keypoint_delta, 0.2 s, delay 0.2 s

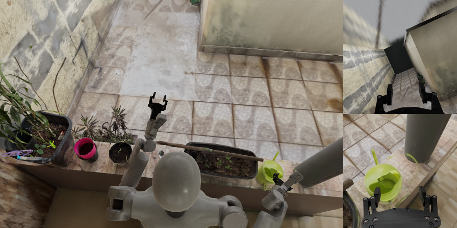R 652 1177 321, 63 58 52, 64 0 -77, 71. L -42 857 654, 19 -33 93, 93 35 -7, 49. Camera 1454, 2 84 54, 100 -2 0

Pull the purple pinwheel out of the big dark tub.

R500500500500500500500500500 L457478509479488508463499495
